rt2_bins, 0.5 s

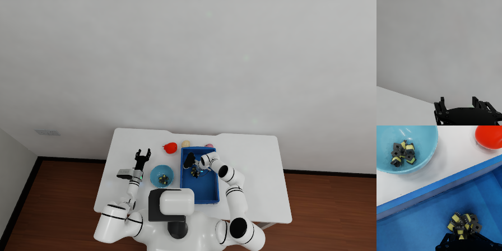R 402 -58 35, 11 16 -98, 95 -31 6, 14. L 473 277 153, 100 -7 -6, -4 -93 36, 62. Camera -112 -36 1417, 53 4 -84, 8 -100 1

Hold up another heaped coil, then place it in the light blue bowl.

0 129 128 129 129 128 128 255 128 128 128 128 128 128 0
